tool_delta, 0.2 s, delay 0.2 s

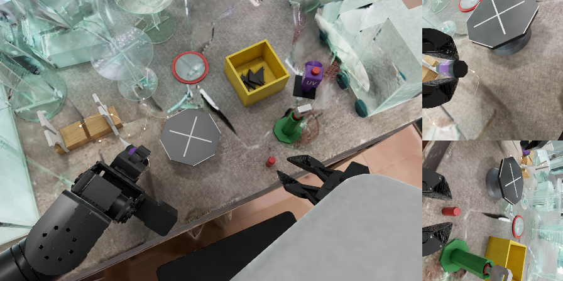R 177 768 177, -62 56 55, 66 -1 75, 35. L -169 747 189, 2 89 45, -60 37 -71, 27. Camera 836, 0 95 30, 100 0 0

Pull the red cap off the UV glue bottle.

R500500500500500500501 L497544523486481552473
